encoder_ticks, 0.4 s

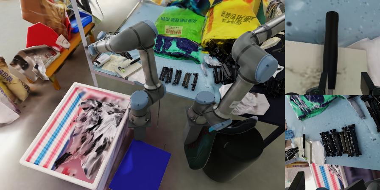R joints -156 -101 -63 -138 128 -41, 206 -592 1213, 38 64 -66, -44 -51 -74, 88. L joints -50 -106 -108 -80 58 88, 513 281 859, 7 -64 -77, -68 -59 43, 39. Camera -750 211 1968, 62 -2 -79, -3 -100 0
278,894,1329,477,3508,1586,88,1478,837,815,1143,2704,3048,39

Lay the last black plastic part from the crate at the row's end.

278,894,1329,477,3508,1586,88,1522,914,763,1182,2775,3085,39
